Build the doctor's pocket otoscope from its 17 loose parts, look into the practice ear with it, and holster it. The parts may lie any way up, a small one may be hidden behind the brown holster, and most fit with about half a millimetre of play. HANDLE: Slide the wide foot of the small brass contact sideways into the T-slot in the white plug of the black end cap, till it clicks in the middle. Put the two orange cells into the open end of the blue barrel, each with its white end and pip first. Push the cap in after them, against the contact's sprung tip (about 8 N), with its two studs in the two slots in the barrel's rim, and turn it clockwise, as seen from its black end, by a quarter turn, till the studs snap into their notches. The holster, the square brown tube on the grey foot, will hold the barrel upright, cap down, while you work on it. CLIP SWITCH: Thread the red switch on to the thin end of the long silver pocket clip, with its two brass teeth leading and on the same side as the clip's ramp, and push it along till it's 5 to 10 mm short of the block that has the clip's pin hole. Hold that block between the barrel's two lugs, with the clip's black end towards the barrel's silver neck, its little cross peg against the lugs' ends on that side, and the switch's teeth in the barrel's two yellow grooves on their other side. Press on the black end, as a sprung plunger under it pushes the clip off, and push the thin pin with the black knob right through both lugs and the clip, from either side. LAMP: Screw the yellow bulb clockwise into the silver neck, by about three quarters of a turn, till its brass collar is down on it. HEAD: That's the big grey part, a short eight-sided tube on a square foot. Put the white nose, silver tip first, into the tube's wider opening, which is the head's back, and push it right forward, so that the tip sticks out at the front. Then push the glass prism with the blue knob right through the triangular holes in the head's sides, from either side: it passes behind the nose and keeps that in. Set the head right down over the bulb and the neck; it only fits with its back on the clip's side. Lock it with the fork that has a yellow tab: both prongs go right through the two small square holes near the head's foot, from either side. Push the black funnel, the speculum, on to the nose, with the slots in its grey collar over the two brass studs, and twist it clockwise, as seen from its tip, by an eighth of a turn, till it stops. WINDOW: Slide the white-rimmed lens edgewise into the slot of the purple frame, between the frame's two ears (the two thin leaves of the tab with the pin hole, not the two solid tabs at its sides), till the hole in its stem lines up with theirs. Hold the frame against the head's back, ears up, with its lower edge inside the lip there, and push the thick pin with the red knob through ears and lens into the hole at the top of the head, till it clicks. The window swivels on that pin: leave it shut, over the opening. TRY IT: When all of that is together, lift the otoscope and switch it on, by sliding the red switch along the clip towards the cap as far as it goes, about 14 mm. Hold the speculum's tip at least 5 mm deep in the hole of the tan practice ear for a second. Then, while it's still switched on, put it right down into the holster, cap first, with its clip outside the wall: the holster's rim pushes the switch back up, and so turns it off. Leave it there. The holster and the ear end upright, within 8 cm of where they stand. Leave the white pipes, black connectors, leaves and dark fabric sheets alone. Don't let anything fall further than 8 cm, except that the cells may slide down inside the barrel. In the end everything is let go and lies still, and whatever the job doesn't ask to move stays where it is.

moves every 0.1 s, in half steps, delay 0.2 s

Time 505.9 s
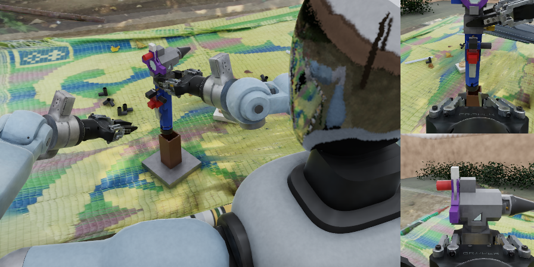C542 R469636461432523569571500570043e611621433 L453664443557550565574502433022e407610301

R499496502
R499496502
R499488502 L508472509508502494517
R499480502 L516446515514506488517
R499476502 L518440518516508488512
R499482502 L510460514511504493500
R500486500 L510470514508504494500
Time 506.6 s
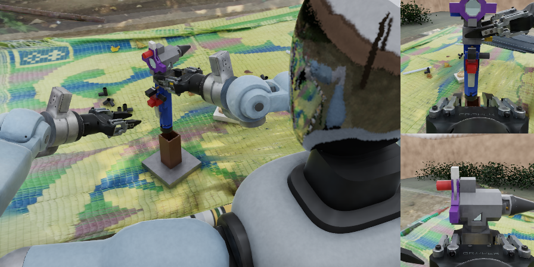C542 R469634461432523569571500570043e611621433 L455657445562542566572503431037e407610302

R500486500 L512472516509504492500
R500484500 L512474516508502494500
R500488500 L509482511506502495500
R500490500 L510482509506502495500
